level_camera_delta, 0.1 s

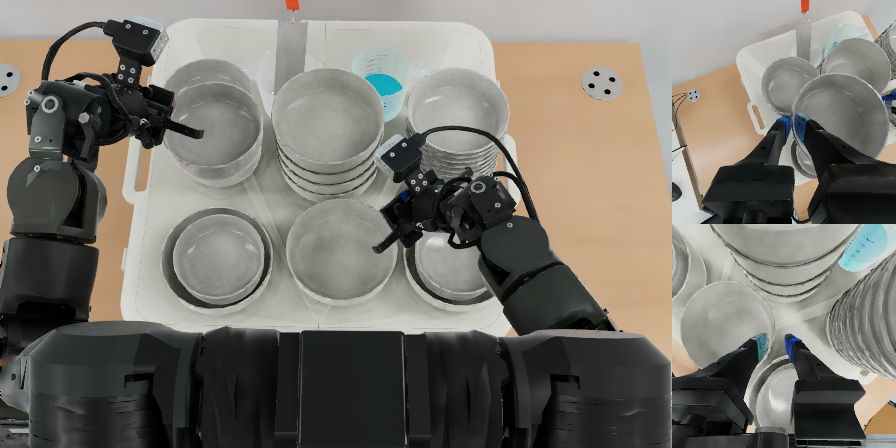R 82 902 439, -41 82 40, 73 3 68, 19. L -194 751 499, 26 77 58, 92 -2 -39, 4. Camera 981, 1 91 42, 100 -1 0

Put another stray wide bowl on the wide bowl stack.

R497507500499498500501 L465492531501495499496
